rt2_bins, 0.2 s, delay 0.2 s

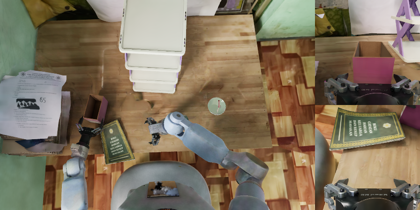R 330 66 61, -3 46 -89, 98 20 7, 102. L 431 350 85, 92 -20 -34, -21 -98 0, 103. Camera 183 11 1324, 23 -1 -97, -3 -100 0

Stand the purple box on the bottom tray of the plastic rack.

0 130 90 146 151 127 107 0 128 128 128 128 127 128 106
